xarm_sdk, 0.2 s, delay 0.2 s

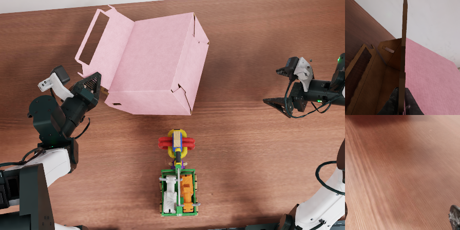R 385 -271 95, 41 75 -52, 86 -51 -5, 97. L 416 203 159, 87 -44 -21, -9 -57 81, 2. Camera 38 20 909, 33 -1 -94, -7 -100 -1
right.set_servo_cartesian([385.3, -270.9, 94.9, -174.4, -58.4, 54.6])
right.set_gripper_position(849)
left.set_servo_cartesian([416.1, 202.9, 159.2, 104.2, -32.8, 55.5])
left.set_gripper_position(22)

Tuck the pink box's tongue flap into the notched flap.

right.set_servo_cartesian([385.4, -275.6, 106.5, -176.6, -60.2, 55.5])
left.set_servo_cartesian([383.4, 240.4, 200.7, 109.9, -57.0, 51.7])
left.set_gripper_position(0)
